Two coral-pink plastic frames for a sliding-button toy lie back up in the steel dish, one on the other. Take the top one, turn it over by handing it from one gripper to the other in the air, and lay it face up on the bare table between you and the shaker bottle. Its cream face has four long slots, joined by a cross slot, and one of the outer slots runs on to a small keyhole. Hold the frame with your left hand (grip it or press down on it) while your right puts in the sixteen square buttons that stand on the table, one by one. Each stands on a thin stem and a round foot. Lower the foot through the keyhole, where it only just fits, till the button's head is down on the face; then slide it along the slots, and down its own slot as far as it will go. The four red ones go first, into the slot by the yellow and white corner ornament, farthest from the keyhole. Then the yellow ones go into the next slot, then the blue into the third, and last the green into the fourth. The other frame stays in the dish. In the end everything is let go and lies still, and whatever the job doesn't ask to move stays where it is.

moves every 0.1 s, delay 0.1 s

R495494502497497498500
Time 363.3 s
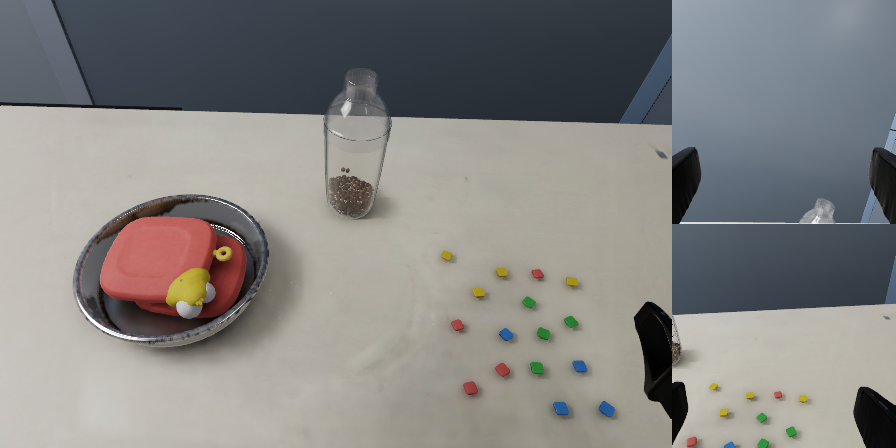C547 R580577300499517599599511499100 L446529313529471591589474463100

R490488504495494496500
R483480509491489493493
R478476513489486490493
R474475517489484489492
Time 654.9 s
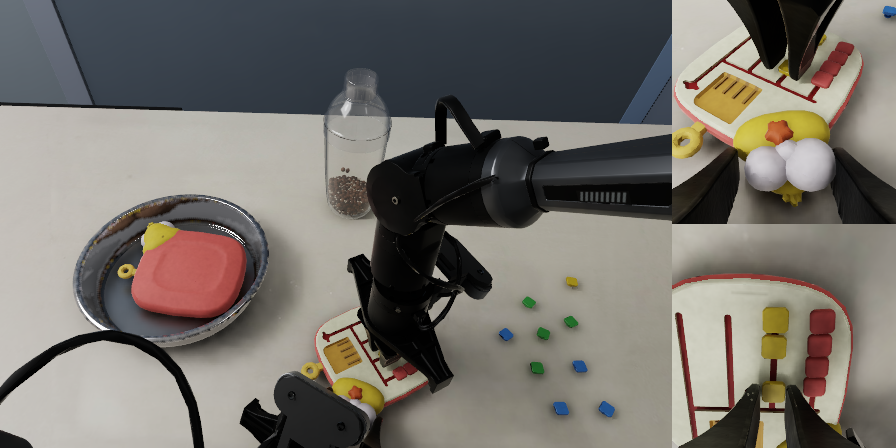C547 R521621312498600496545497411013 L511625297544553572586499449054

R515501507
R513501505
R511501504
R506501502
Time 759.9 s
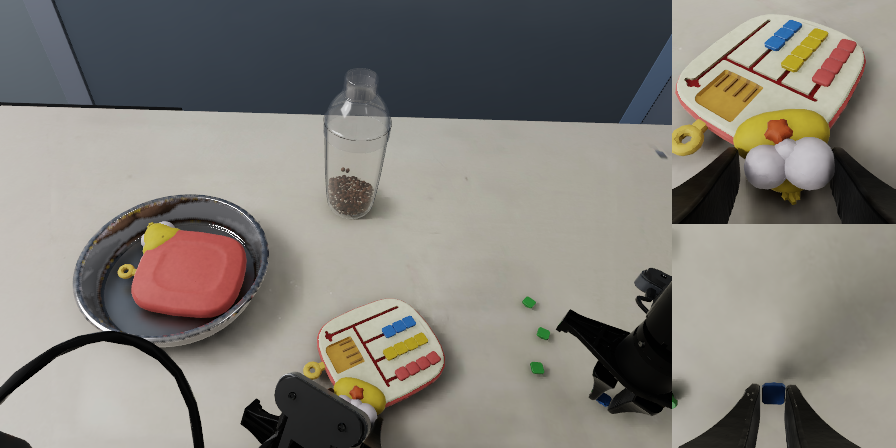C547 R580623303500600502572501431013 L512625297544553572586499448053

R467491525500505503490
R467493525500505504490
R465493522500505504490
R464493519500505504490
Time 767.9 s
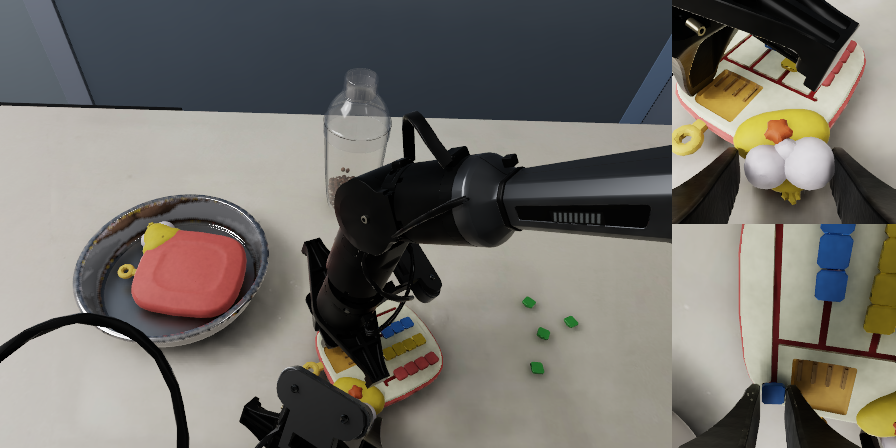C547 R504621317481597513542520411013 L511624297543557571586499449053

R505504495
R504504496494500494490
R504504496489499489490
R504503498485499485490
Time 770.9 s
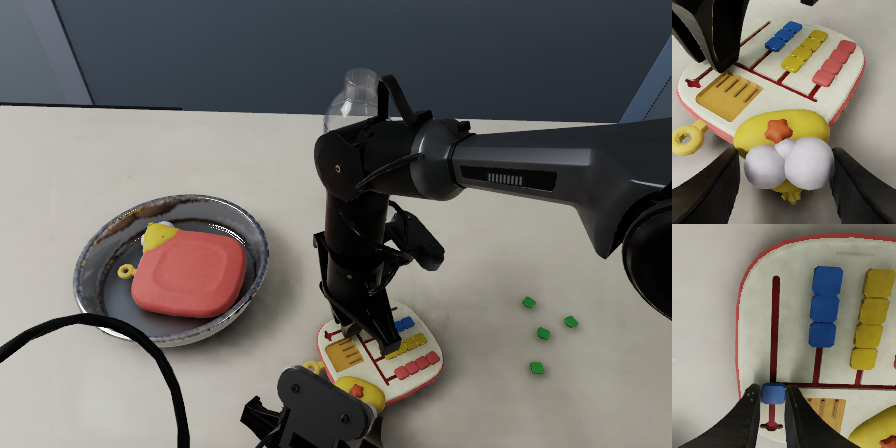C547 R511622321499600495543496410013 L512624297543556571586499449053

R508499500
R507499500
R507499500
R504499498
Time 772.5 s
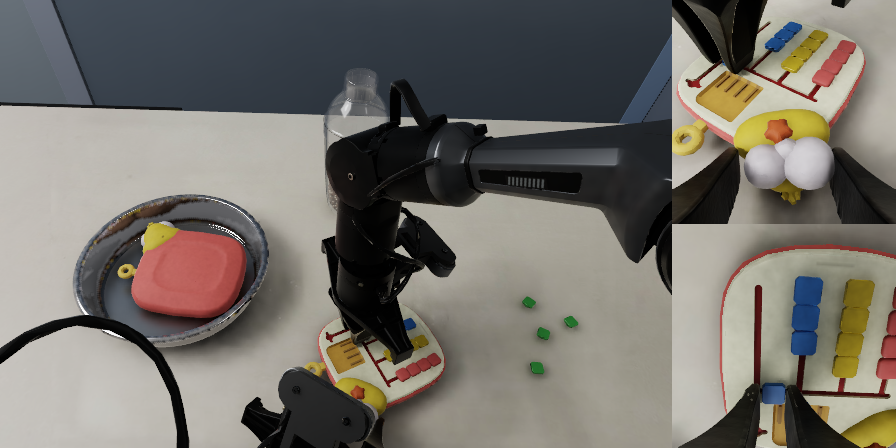C547 R513622318500600496544496410013 L512624297543556571586499448053

R497499499
R498499500
R498499500
R498499500
R498499500
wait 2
R499499498
R499499495
R501499491
R503498488
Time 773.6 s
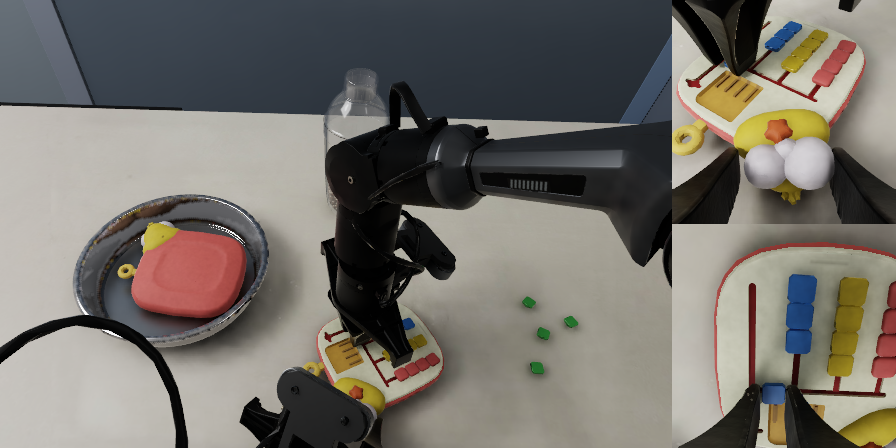C547 R513622318499600496544497410013 L511624297543556571586499449053

R503498488
R503497490
R499497498
R495497504
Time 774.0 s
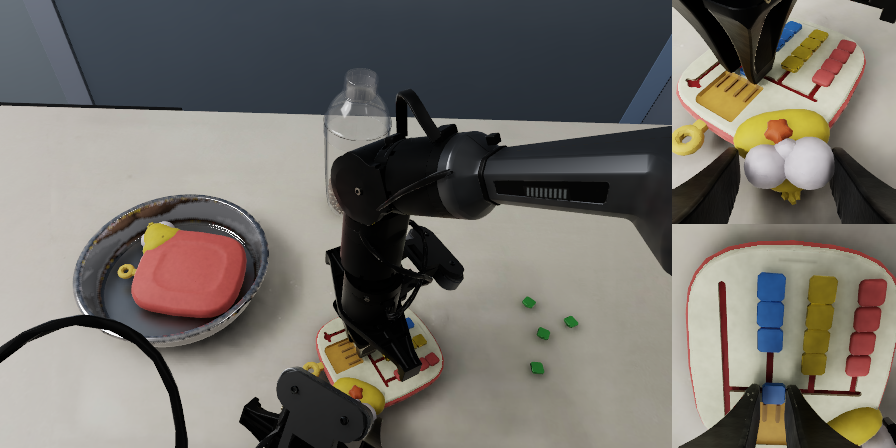C547 R514622314500600496544496410013 L511624297543556571586499449053

R493497509
R492497511
R495498510 L502500499
R496498510 L503500498
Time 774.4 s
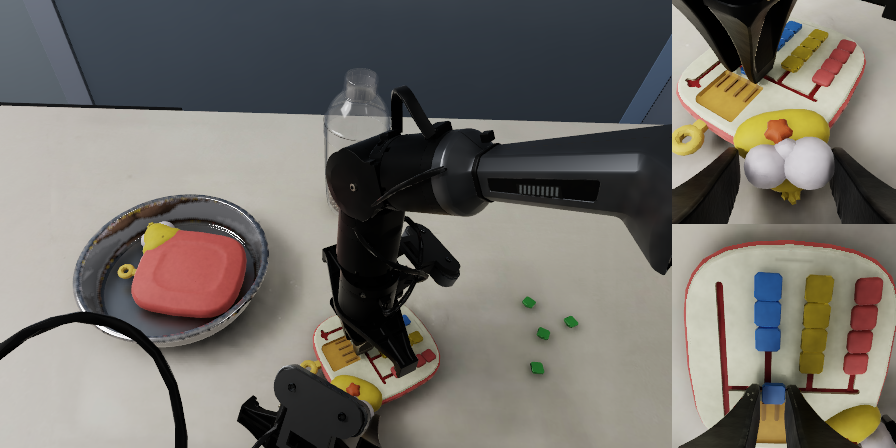C547 R513621315500600495544495410013 L511624297542556571587499450053

R499498511 L503500498
R502498511 L503500498
R505499508 L502500499
R507500506 L502500499
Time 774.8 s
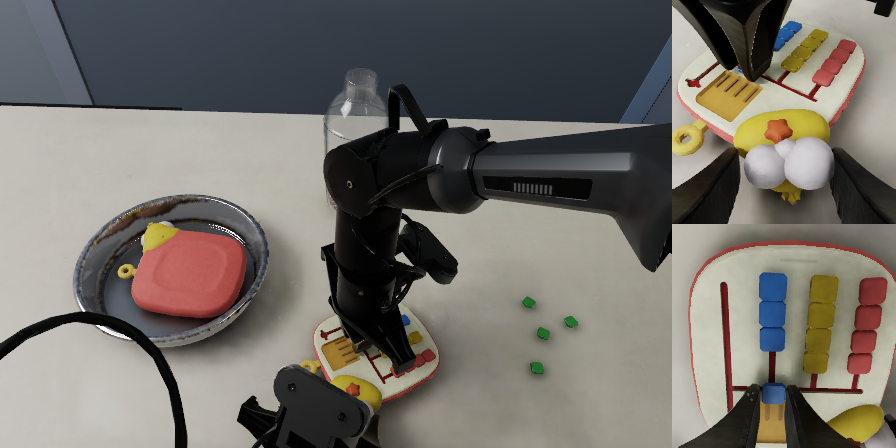C547 R513621316500600495544495410013 L511624297542556571586499450053

R509501505
R508500505
R507500505
R506500505
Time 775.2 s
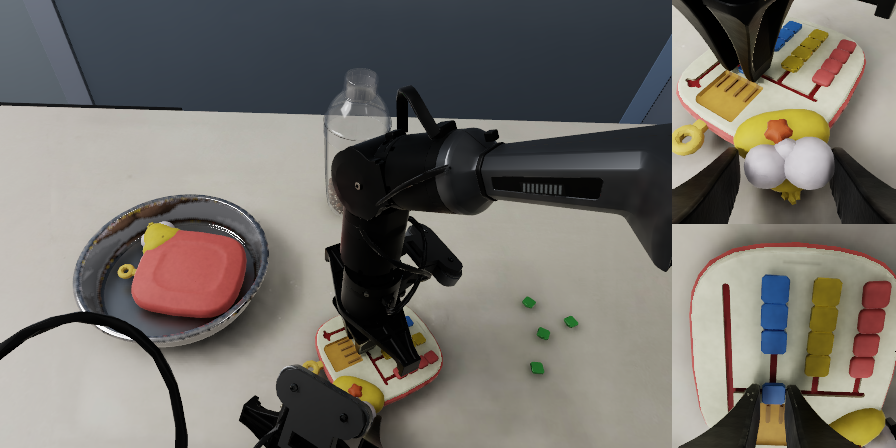C547 R514622315499600496544496410013 L511624297543556571586499449053

R506500505
R506500505
R505500505
R504500505
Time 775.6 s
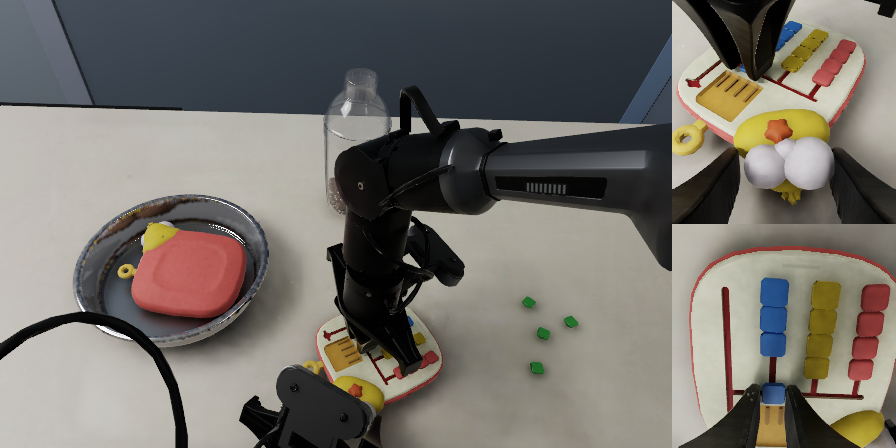C547 R515622316499600495544496410013 L511624297543556571586499449053

R503500504
R501500502
hold
hold
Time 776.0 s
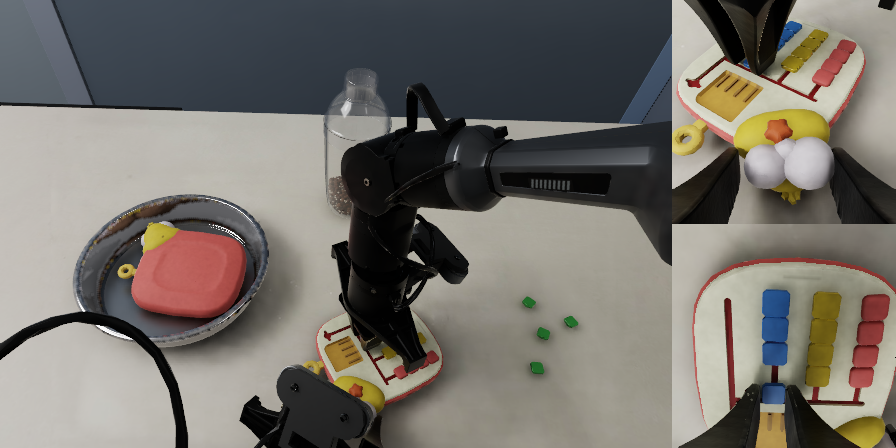C547 R516622317499600495543496410013 L511624297543556571586499449053

hold
R504500502
R509501503
R511501504
R512501505
R510501504
R509501503
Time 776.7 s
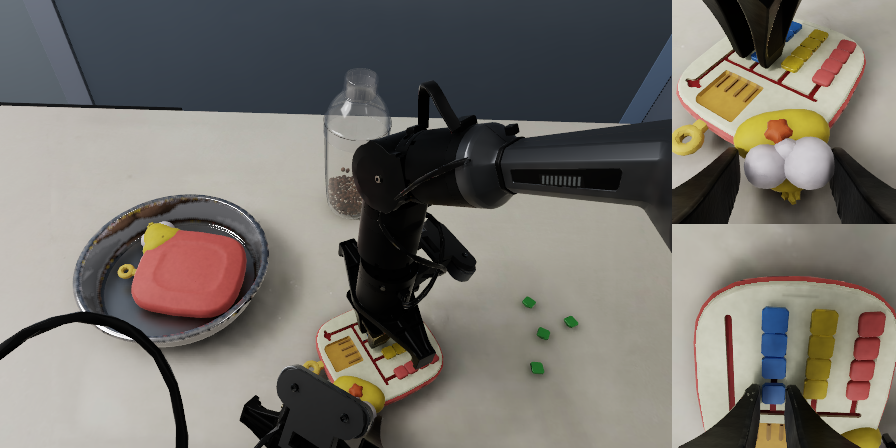C547 R518622318498600496543497410013 L511624297543556571586499449053

R507501502
R506501502
R503501500
R500500499
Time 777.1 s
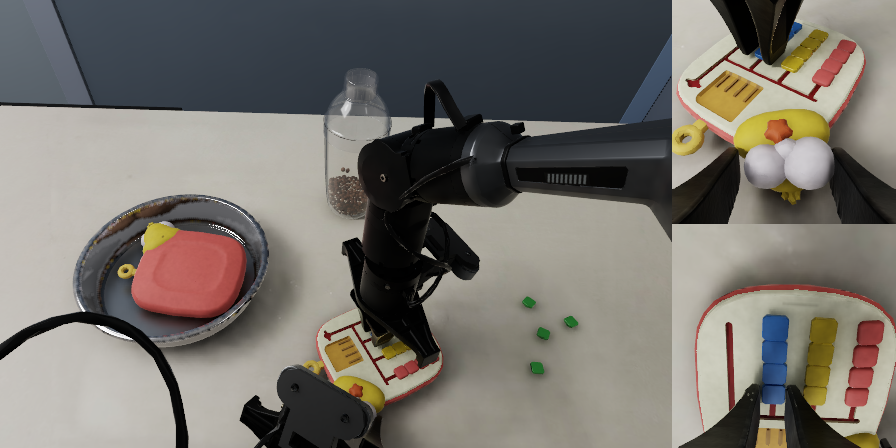C547 R519622318498600496544497410013 L511624297543556571586499449053

R499500499500500499514
R499500499500500499510
R499495500500500499507
R500490500
R508491501500505500500
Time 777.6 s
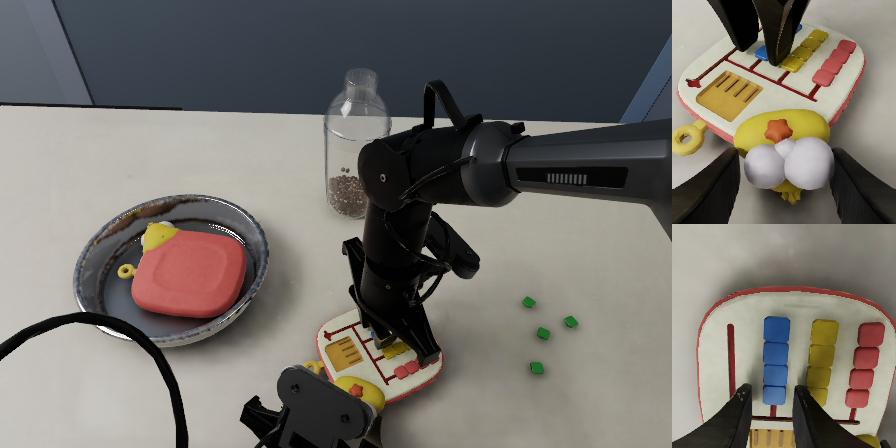C547 R519622318499600496544497410022 L511624297543556571586499449053

R517492503501509500500
R530494503501514500504
R539496504501518499500
R530496504502514500500
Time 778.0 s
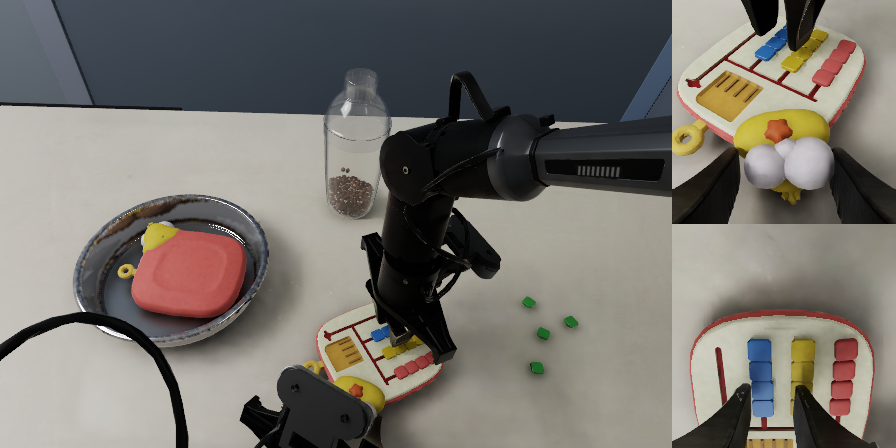C547 R527620318499600496534497406025 L511624297543556571586499449053

R531496503502514500500
R534497501502514500500
R533497501502514500500
R536498498502513500500
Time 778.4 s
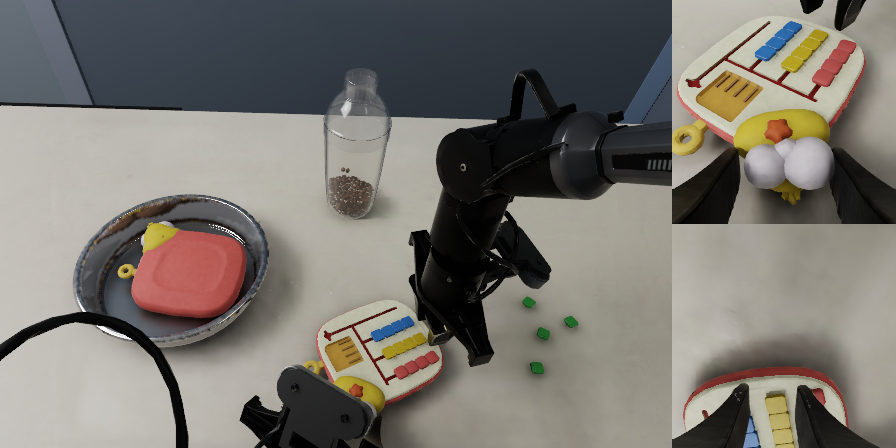C547 R536620319499600497522497402026 L511624297543556571586499449053

R538499497502513500500
R539500495502512499500
R539501493502511499500
R539501491502511500500
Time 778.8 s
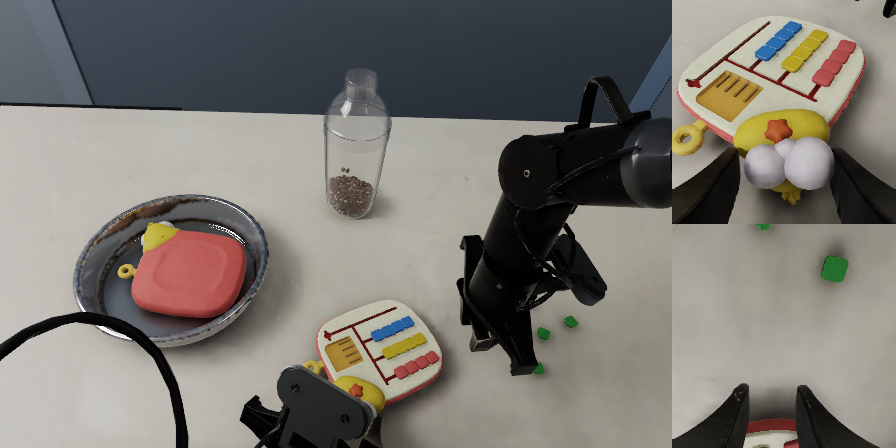C547 R549620317499600498508498400026 L511624297543556571586499449053

R536501490502510500500
R527500493502507500500
R521499493502505500500
R518499494502504500500
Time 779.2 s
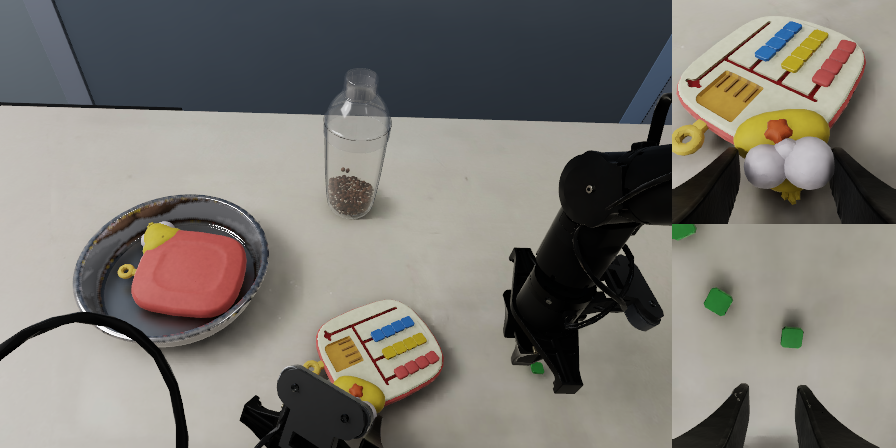C547 R561620313499600499497499400026 L511624297543556571586499449053

R517500494501504500500
R514500495501503500500
R511499496
R507502498
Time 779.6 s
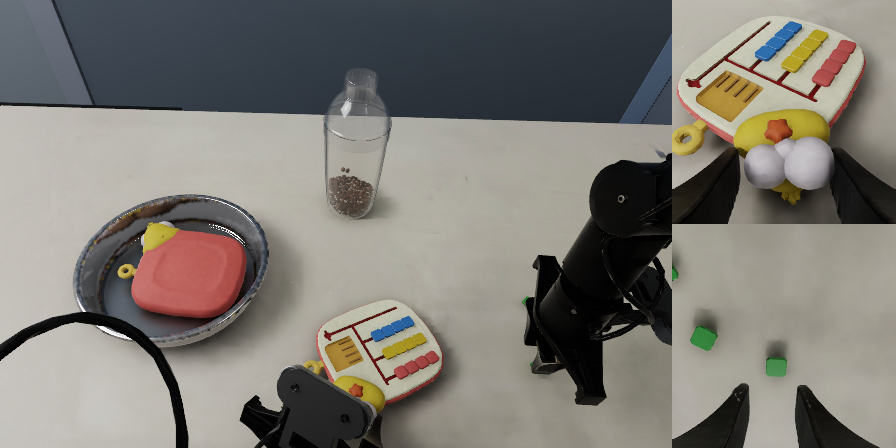C547 R565621311499600499493499400026 L511624297543556571586499449053

R504505500
R502507501
R501508501
R500508500
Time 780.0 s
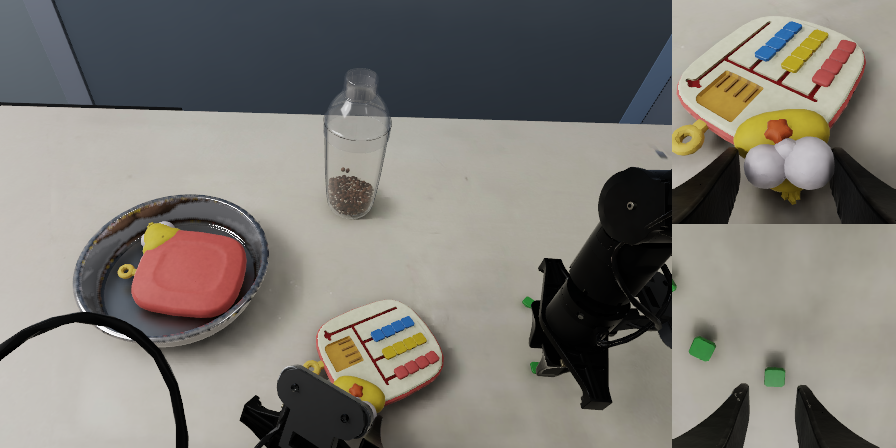C547 R566622311499600501493501400026 L511624297543556571586499449053

R500506499
R500504499
R500503499
R500503499
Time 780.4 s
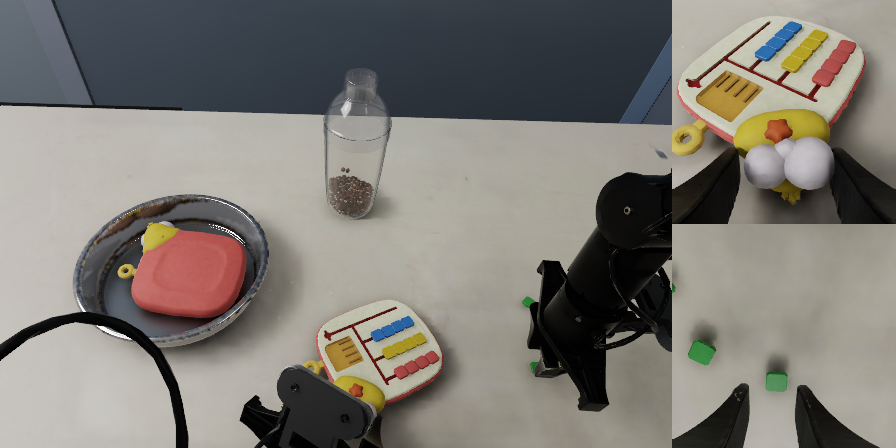C547 R566623311499600502493501400026 L511624297543556571586499449053

R500503499
R500502499
hold
hold
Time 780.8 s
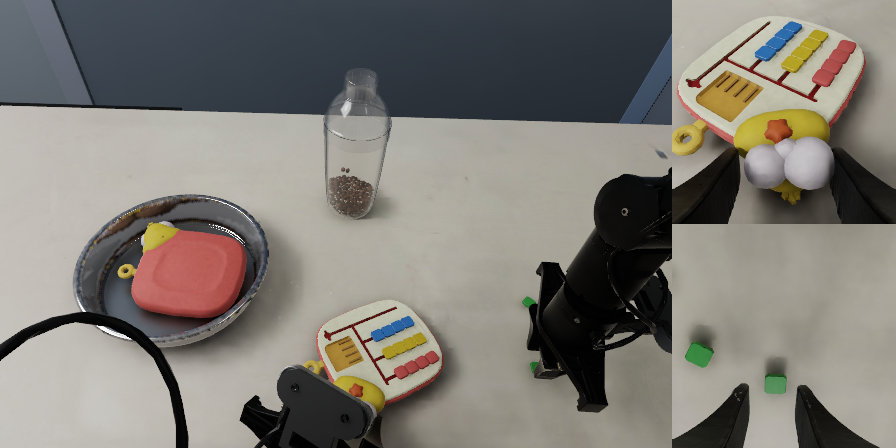C547 R566624311499600501493501400026 L511624297543556571586499449053

hold
R500505499
R500509499
R500508500
R500504500
hold
